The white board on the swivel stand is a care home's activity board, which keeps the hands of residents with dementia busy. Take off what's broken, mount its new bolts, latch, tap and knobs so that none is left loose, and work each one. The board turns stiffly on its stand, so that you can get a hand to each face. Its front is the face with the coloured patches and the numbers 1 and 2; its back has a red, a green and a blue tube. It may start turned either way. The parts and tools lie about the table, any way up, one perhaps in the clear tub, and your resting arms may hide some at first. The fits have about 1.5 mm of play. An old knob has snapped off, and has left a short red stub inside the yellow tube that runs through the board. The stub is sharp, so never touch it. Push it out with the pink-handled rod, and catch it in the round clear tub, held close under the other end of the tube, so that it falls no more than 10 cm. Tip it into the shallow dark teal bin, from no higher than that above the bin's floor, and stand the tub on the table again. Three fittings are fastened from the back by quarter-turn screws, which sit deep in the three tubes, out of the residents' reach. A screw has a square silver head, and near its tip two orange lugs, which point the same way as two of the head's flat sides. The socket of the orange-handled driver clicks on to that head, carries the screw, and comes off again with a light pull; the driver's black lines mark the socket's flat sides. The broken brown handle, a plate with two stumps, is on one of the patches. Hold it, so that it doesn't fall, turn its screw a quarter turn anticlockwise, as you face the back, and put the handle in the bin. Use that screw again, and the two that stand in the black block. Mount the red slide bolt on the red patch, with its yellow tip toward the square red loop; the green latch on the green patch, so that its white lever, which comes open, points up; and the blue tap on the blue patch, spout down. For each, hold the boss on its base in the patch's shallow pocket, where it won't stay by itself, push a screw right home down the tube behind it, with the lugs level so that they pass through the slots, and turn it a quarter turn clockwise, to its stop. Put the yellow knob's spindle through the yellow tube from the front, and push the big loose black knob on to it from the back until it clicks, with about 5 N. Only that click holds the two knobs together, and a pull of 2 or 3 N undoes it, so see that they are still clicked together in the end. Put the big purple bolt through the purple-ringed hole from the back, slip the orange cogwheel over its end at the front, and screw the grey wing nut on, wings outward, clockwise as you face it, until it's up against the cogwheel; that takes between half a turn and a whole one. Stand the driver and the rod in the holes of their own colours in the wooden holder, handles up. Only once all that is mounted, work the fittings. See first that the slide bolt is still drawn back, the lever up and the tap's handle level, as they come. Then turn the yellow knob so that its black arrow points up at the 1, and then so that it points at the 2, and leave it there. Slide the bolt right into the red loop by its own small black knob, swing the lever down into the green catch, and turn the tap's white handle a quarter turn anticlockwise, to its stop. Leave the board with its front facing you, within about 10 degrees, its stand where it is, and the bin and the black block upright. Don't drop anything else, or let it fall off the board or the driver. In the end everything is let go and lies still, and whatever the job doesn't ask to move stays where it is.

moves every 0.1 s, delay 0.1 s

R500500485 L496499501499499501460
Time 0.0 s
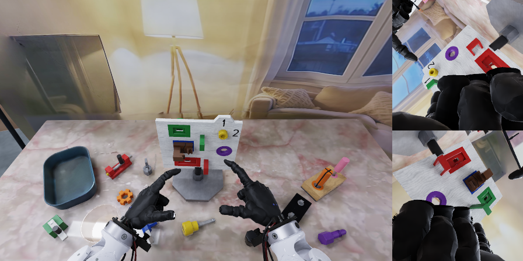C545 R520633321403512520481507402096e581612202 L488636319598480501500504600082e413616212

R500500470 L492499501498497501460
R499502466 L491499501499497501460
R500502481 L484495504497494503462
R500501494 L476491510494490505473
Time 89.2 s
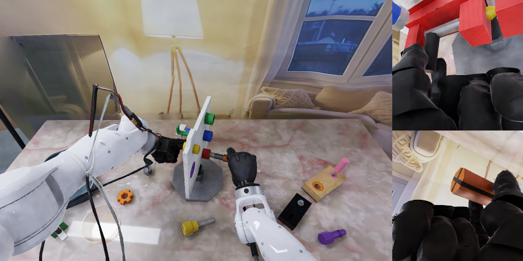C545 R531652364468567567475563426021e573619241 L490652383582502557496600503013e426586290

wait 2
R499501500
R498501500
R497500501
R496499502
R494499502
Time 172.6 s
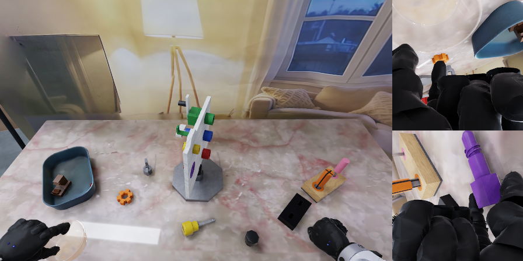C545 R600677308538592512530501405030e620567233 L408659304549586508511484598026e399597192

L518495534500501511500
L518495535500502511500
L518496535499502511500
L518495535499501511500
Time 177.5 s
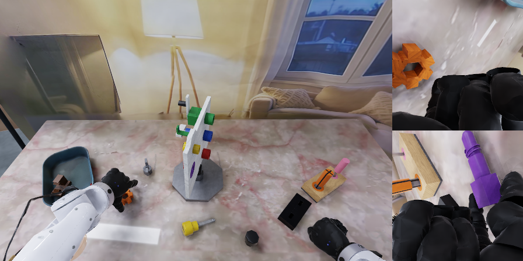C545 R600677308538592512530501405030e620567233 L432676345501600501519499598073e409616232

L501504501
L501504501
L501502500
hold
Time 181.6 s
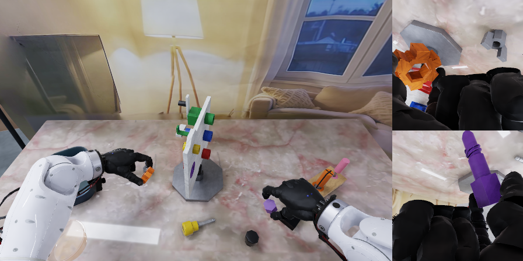C545 R548641319434575499504502400030e621562233 L459648348585541466525526593048e420618250

R473477506497505518490 L516488503492498483490
R473476506497505518490 L516488503492499483490
R474476506497506518490 L516488503492499483490
R474477506497505518490 L517488503492498483490
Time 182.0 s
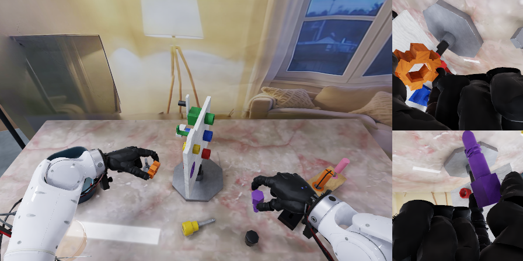C545 R539633321419558502496497400030e621564235 L465643348592518465529529591048e423618252

R475478505497505518490 L515490503493498485490
R477478505497506517490 L513491502494499487490
R480480505496507517490 L509493501495500491490
R482481506496507517490e496515501 L507495501497500494490
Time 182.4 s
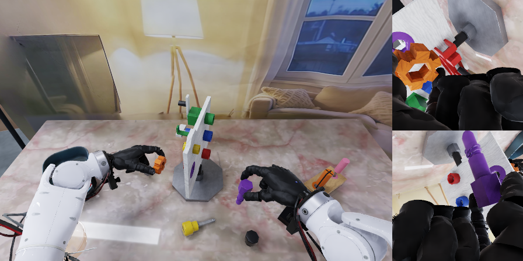C545 R531624324407536508488490401030e620568236 L470640349594498466533532589048e426618254

R485482507496507517490e496515500 L504497501499500497490
R488483507496508517490 L502499501
R489484507496508517490
R487483506495508517490
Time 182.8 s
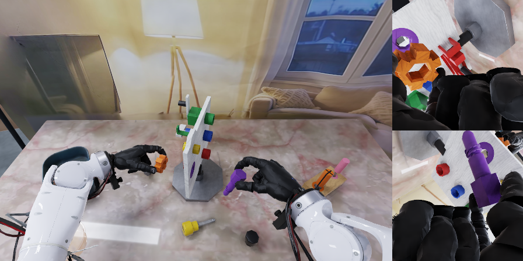C545 R526617327402511519479478405030e618574237 L471639349594495466534532589048e427618255

R487483506495508517490
R488482506496508516490
R490485506496508516490
R492488506495508516490
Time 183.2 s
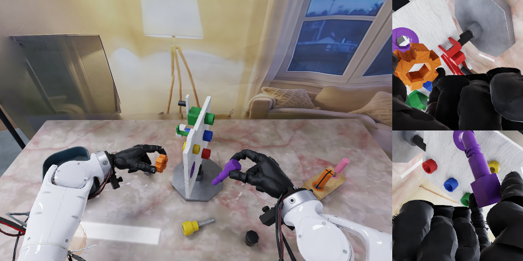C545 R523612330405491531474466410030e616579239 L471639349594495466534532589048e427618255

R494492506494509516490
R496493505494509516490
R496495504494509516490
R498497505494510515490
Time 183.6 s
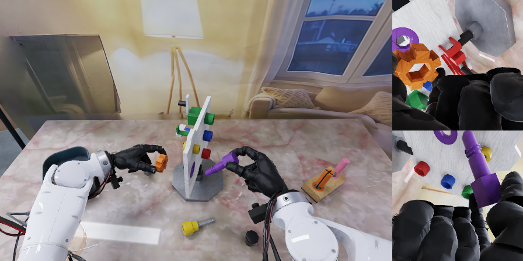C545 R523610332413476544471454416030e613585239 L471639349594495466534531589048e427618255

R498497505494510516490
R498497505494510516490
R497499504494509515490
R497501503494509515490
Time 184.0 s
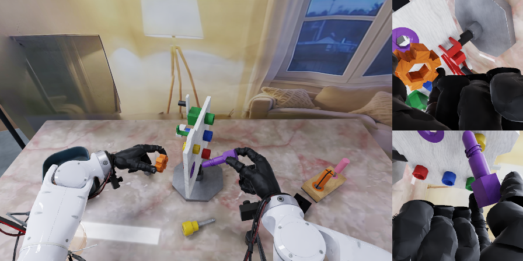C545 R523610334429462560471438427030e607594239 L471639349594495466534531589048e427618255

R497506500493510515490e482525493
R497511499493511515490e480526492
R497517497492511515490
R496520496492510514490
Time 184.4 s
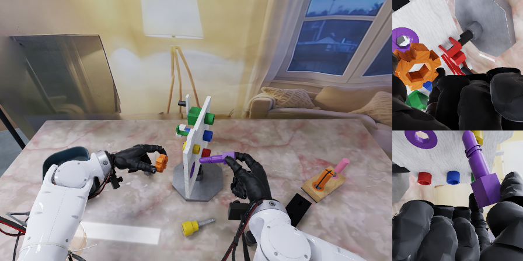C545 R522614334446457572474427437030e602601238 L471639349594495466534531589048e427618255

R496519496492509513490
R497516497493508511490
R497512497495507509490e483516489
R498506498498504505490e488511490
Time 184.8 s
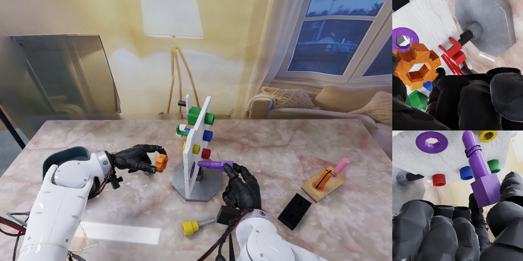C545 R521621333461457582479418447030e595608236 L471639349594495466534531589048e427618255

R499505499498503505490
R500505500498503505490
R498507499497504505490
R499507499497504505490
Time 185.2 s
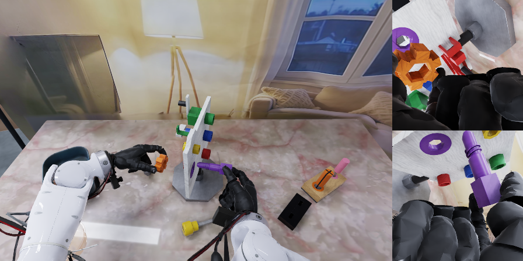C545 R521623332468457585482415450030e592611233 L471639349594495466534531589048e427618255

R499504499498502504490e490507491
R499503499499502503490e490507490
R499504499498503503490
R499503500499502502490
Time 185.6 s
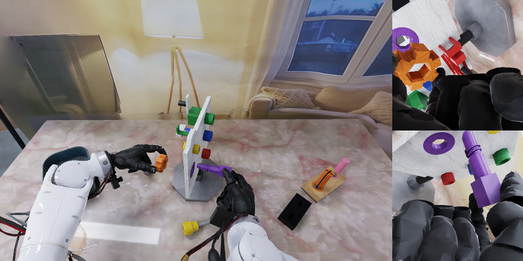C545 R520626332473459587484413454030e588613231 L471639349594495466534531589048e427618255

hold
hold
R500498500
R500498500
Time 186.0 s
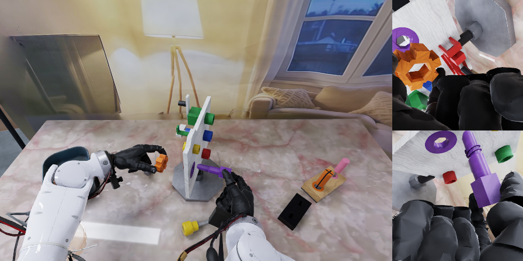C545 R520626332474458587485413454030e588614230 L471639349594495466534531589048e428618255

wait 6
R500505502 L506500500501500502490
R500511503 L512501500502500504490
R500517504499500501490 L510500500502500503490
R499518504 L504500499
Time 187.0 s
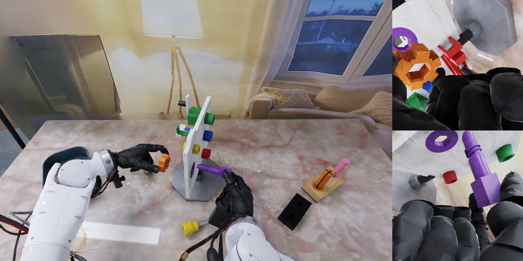C545 R520629333474458587486413453030e587614230 L474639350594499466533531589048e428618255

R499517503
R499513502
R499510501e496503496
R498508502e496503496
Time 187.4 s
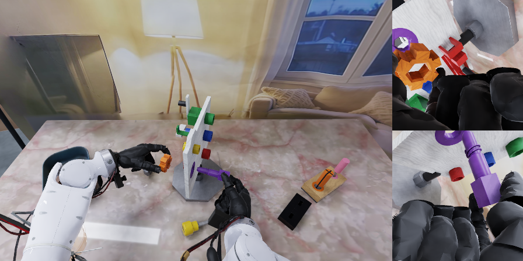C545 R520634334474458587486413454030e586615230 L474639350594499466533531589048e429618254

R499509502499499501490
R499509502
R500508502
R499506502
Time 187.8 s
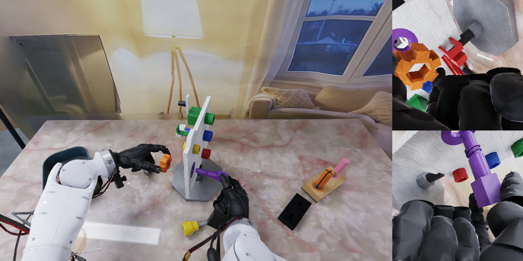C545 R520637335474458587487412454030e585615230 L474639349594499466533531589048e429618254

R498503501
R498501501
hold
hold
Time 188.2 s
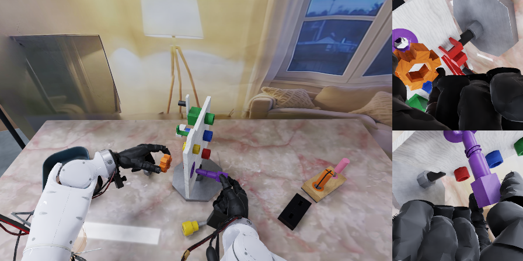C545 R519637335474458587487412454030e584616230 L474639349594499466533531589048e429618254

R499502499
R499502499
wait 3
R499500500
R498500501
R496500501
R494500501
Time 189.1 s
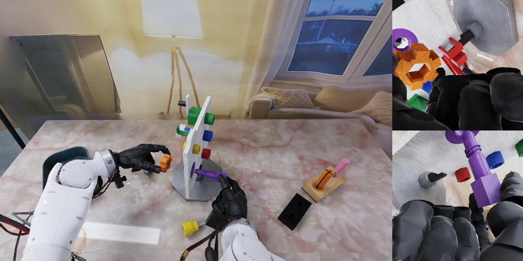C545 R518637335474458587487412454030e583616230 L474639349594499466533531589048e429618254

R493501502
R493501502
R495501502
R494500501
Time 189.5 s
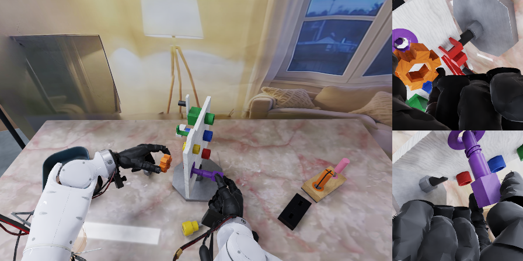C545 R516637336474458587488412454030e581617231 L474639349594499466533531589048e429618254

R493500502
R494500502
R494500502
R494501501
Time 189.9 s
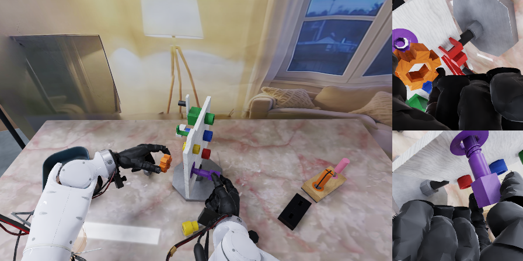C545 R513637337474458587487412454030e579618232 L474639349594499466533531589048e429618254

R494501501
R494500502
R493500502
R494500501
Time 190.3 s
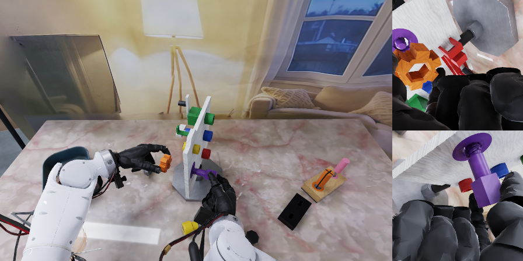C545 R511637337474458587487412454030e577619233 L474639349594499466533531589048e429618254

R494501501
R492500502
R492500501
R492500501
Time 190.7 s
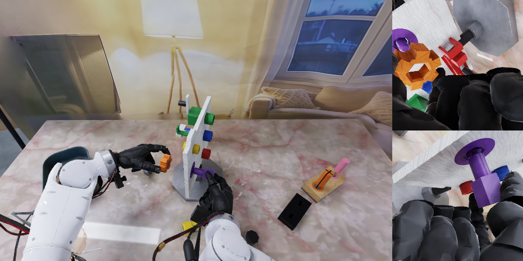C545 R509637338474458587487412454030e575619234 L474639349594499466533531589048e429618254

R492500501
R500500500
R500500500
hold
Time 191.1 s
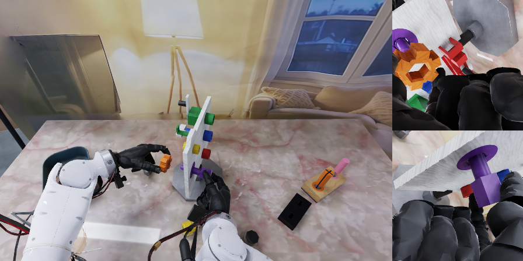C545 R508638338474458587487412454030e574620235 L474639349594499466533531589048e429618254

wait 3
R502500499
R505500499
R504500499
R503500499
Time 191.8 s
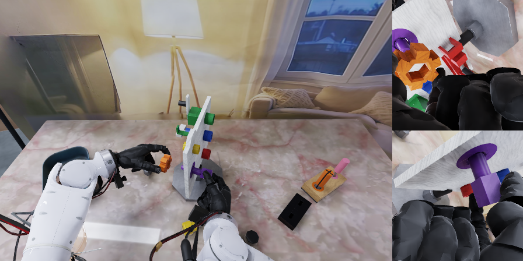C545 R509637338474458587487412454030e575619235 L474639349594499466533531589048e429618254

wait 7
R500500501
hold
R499500502500499500490
R498500502500498500490
R496500503
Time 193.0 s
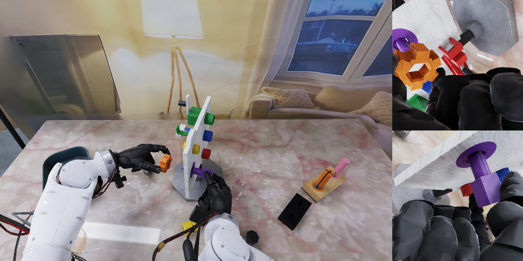C545 R509638338473458587488412454030e575619235 L474639349594499466533531589048e429618254

R494500504500498500490
R492500503
R492500502
R492500501
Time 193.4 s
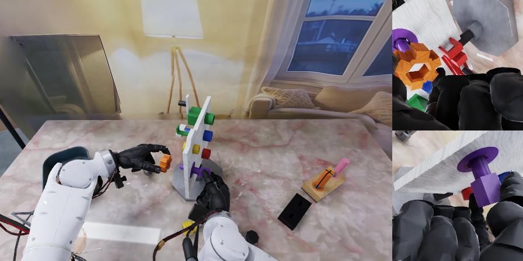C545 R506637339472458586489412454030e574619236 L474639349594499466533531589048e429618254

R492500501
R492500502
R492500502
R493500501
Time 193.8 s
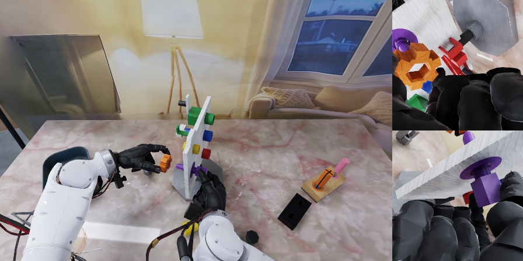C545 R504637340472458586489412454030e572620237 L474639349594499466533531589048e429618254

R492500501
R493500501
R494500501
R497500500
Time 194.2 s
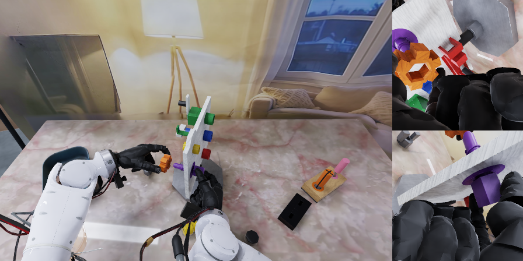C545 R502637341472458586489412454030e571620237 L474639349594499466533531589048e429618254

R498500500
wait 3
L501500500
L502500499
L505500499
L507501498
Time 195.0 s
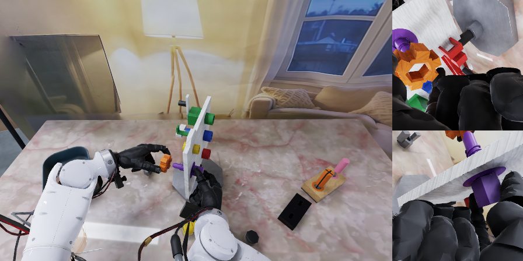C545 R502637341472458586489412454030e570621238 L474639349594500466532531589048e429618254

L508501498
L508501498500500499490
L507500498
L507500498
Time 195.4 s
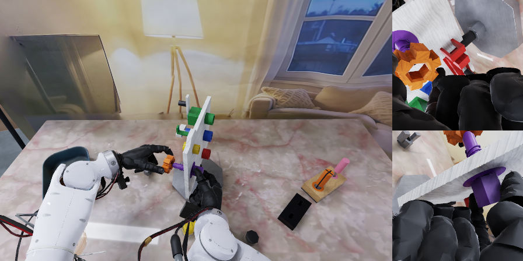C545 R502637341472458586489412454030e570621238 L477639349594499466532531589048e430619253

L507500498
L507500498
L507500498
L508500498
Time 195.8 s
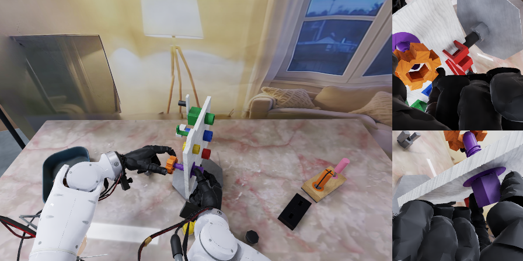C545 R502637341472458586489412454030e570621238 L479639348594499466532531590048e431619252

L507500498
L507500498
L507500498
L507500498
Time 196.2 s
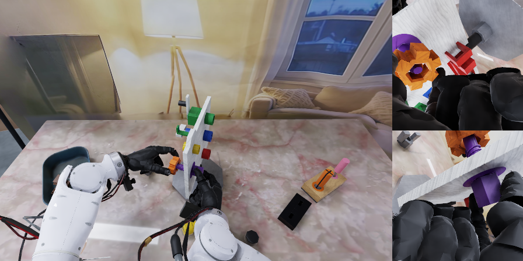C545 R502637341472458586489412454030e570621238 L481639348594499466532531589048e432620252

L507500498
L508500498
L507500498
L507500498
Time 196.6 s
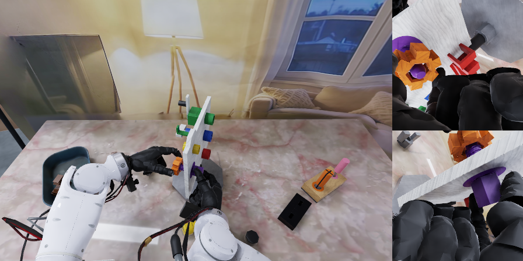C545 R502637341472458586489412454030e570621238 L484639347594499466533531589048e433620251

L507500498
L507499498
L507500498
L507500498
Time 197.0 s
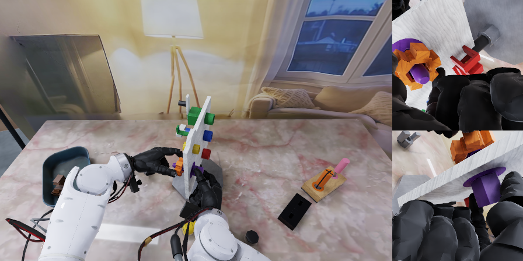C545 R502638341472458586489412454030e570621238 L486639346594499466532531589048e434620250

L507500498
L507499498
L507499498
L506499498
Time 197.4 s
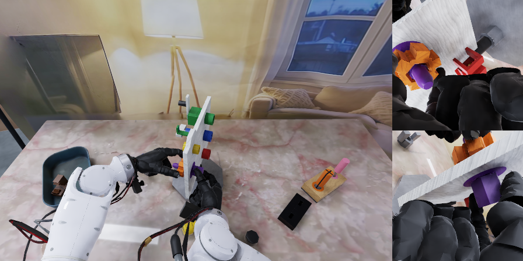C545 R502638341472458586489412454030e570621238 L488639346594499466533531589048e435621250

L505499499
L503500499
L502500500
hold
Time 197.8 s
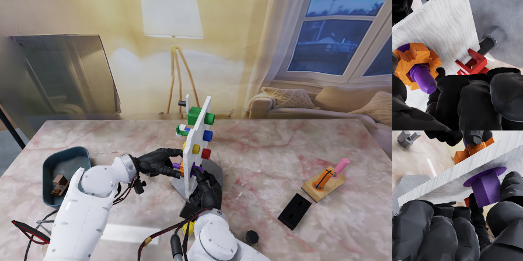C545 R502638341472458586489412454030e570621238 L489639345594499466532531589048e436621249

hold
R500499500500499500527 L501500500500500499525
R500499500500499500527 L501500500500500499525
R500499500500499500521 L501500500500500500522
R503501501
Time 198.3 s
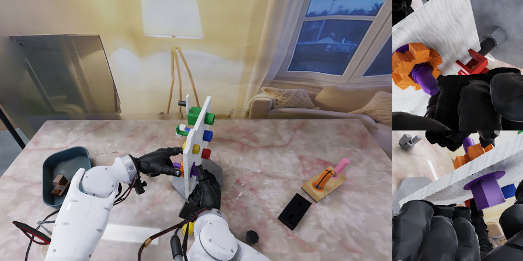C545 R501637340470458586490412454051e571620238 L489640345594499466533531589068e436621249

R503501501
R502501501
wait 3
R503500500 L498501500
R506500499 L496502500
R511498497501500499500 L490507501
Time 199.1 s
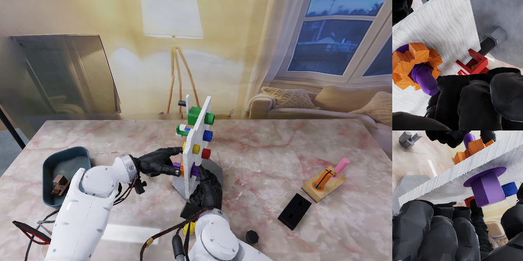C545 R503637341470458586489412454051e572620237 L489640345594499466533530589068e435621249

R514497495501499497500 L484511502
R514493495503498493500 L477515504501500501500
R513490495505496490500 L474516505502501502500
R506488496507495487500 L475516505505502504500
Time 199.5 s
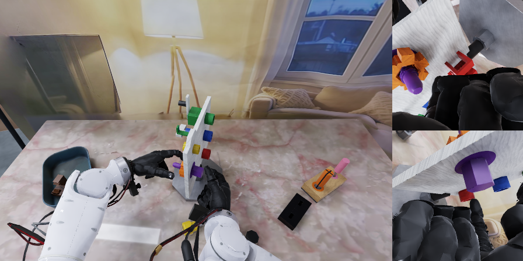C545 R509634339462458583481416449051e578618237 L481646346593502464534528590068e432619252

R500487497508494485500 L477514506508503506500
R497487498508494484500 L484510506511505508500
R498488499508494484500 L489506505513507510500
R497490499509494484500 L493504505514508511500
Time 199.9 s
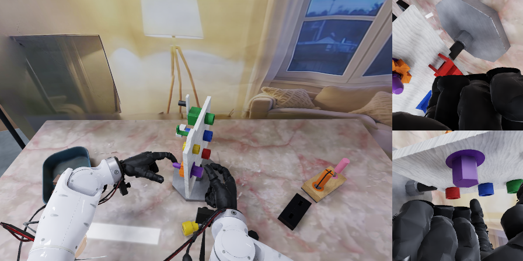C545 R508629338446459574468429437051e583615239 L475649348589520459538517591068e427617255

R497491499509494484500 L492504505514507511500e483493508
R498494499509495483500 L493503504514507511500e481492506
R499494500509495483500e506496503 L492506502514508512500
R498496500509495484500e505496503 L493504503514508511500
